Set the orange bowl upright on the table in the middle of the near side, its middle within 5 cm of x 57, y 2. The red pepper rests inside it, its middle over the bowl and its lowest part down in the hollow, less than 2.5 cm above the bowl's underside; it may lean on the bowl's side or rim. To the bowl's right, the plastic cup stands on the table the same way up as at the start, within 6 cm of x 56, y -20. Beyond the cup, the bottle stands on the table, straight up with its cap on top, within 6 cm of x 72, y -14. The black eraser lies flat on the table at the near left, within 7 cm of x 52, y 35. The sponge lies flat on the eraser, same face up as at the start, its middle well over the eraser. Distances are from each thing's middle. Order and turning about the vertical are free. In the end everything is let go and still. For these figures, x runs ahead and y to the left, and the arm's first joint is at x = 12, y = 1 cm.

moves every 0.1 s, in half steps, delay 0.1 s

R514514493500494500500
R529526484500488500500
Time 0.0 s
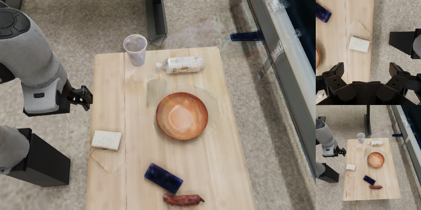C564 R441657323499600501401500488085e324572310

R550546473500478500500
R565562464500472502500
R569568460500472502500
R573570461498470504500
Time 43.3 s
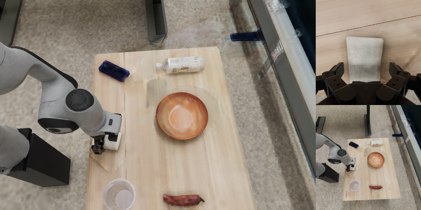C564 R451726324500600501489501401085e389570318

R499504508
R499502508
R499502508
R497502508
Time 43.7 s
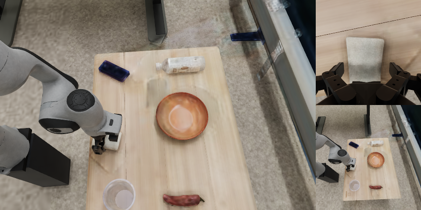C564 R451727325500600501488501401085e391570318

R498502504
hold
hold
R500500496
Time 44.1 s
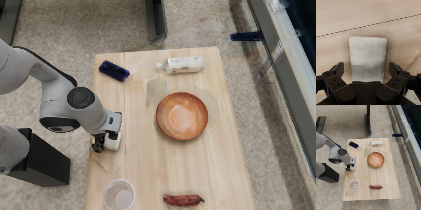C564 R451727326500600500488500401085e391570318

R500500496
hold
hold
hold
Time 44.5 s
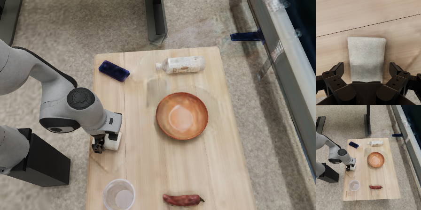C564 R451727325500600500487500401085e391571318

hold
R500506500500502500500
R502512498500504500500
R502518498
R502522498
R502522500
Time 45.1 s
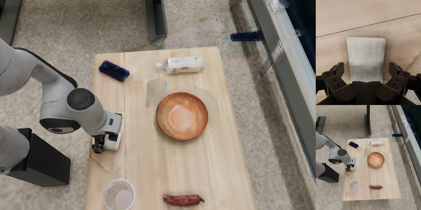C564 R451728325500600500486500401085e392571318

R502520500
R504516500
R504514500
R504510502
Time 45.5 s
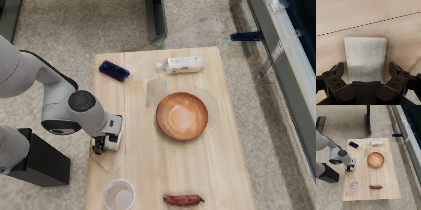C564 R451731325500600500486500401085e395572319

R504508502
R504506502
R504504502
R502502502502502500460
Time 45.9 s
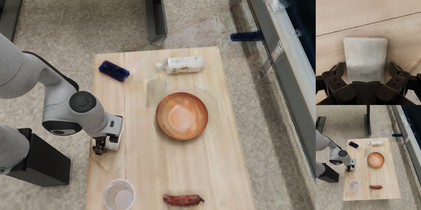C564 R451732325500600500486500401085e396573319

R502502502502502500460
R502500502502502500460
R502500502502502500460
R502500502502502502460
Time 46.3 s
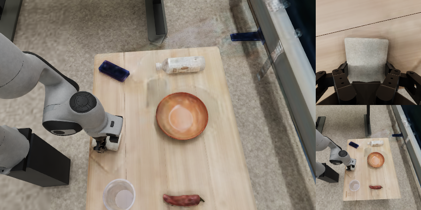C564 R451732325500600500486500401060e397573319

R498498494500502502460
R498498494500502502460
R496498496500502502460
R496498496
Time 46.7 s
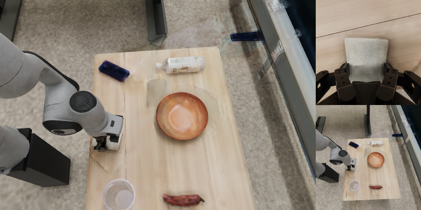C564 R451732325501600500486500401057e396573319

R496498496
R496498496
R496498496
R496486496
R496476496
R496454496
R496432498
R498420498
R496414498
